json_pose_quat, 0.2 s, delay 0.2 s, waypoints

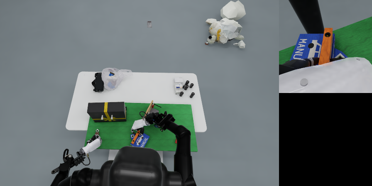R 304 2 79, -77 19 -61, 33 93 -13, 18, tips -55 116 184, -63 160 203, -63 120 151, -83 124 141, -103 129 132. L 272 324 66, 63 19 -76, 18 -98 -11, 39, tips 36 109 188, 38 183 198, 43 126 147, 64 131 139, 85 135 132. Camera 34 -18 1286, 47 1 -88, 4 -100 1
{"right": {"position": [0.304, 0.002, 0.079], "rotation": [0.443, -0.181, -0.878, -0.019], "gripper": 0.018, "thumb": [-0.055, 0.116, 0.184], "index": [-0.063, 0.160, 0.203], "middle": [-0.063, 0.120, 0.151], "ring": [-0.083, 0.124, 0.141], "little": [-0.103, 0.129, 0.132]}, "left": {"position": [0.272, 0.324, 0.066], "rotation": [0.080, -0.935, -0.065, -0.340], "gripper": 0.039, "thumb": [0.036, 0.109, 0.188], "index": [0.038, 0.183, 0.198], "middle": [0.043, 0.126, 0.147], "ring": [0.064, 0.131, 0.139], "little": [0.085, 0.135, 0.132]}}

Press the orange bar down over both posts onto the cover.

{"right": {"position": [0.303, 0.004, 0.078], "rotation": [0.443, -0.176, -0.879, -0.018], "gripper": 0.034, "thumb": [-0.056, 0.113, 0.185], "index": [-0.063, 0.165, 0.203]}, "left": {"position": [0.273, 0.324, 0.066], "rotation": [0.080, -0.936, -0.065, -0.336], "gripper": 0.044, "thumb": [0.036, 0.111, 0.188], "index": [0.038, 0.182, 0.198], "middle": [0.043, 0.126, 0.146]}}
